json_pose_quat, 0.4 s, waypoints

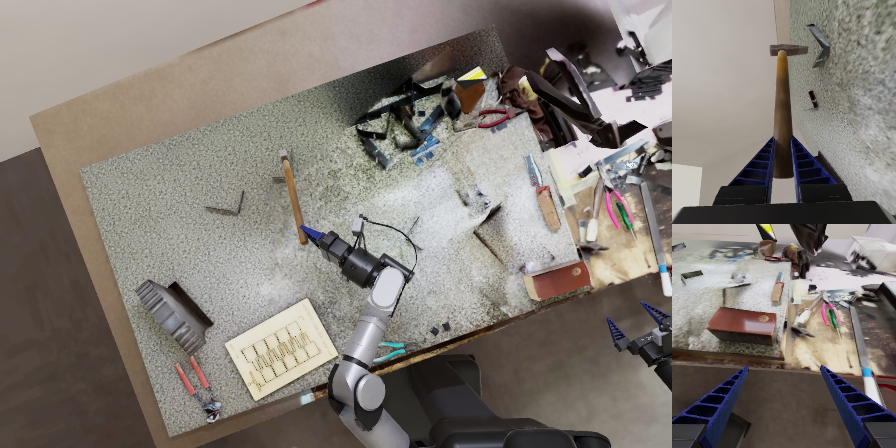R 339 -424 126, 75 29 -59, 38 -92 3, 103. L 610 477 199, 60 74 -30, -36 -9 -93, 24. Camera 568 389 1479, 4 0 -100, -4 -100 0
{"right": {"position": [0.339, -0.424, 0.126], "rotation": [0.074, -0.875, -0.179, -0.445], "gripper": 0.103}, "left": {"position": [0.610, 0.477, 0.199], "rotation": [0.578, -0.725, 0.351, -0.132], "gripper": 0.024}}

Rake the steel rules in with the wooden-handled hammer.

{"left": {"position": [0.620, 0.497, 0.193], "rotation": [0.585, -0.732, 0.327, -0.122], "gripper": 0.000}}
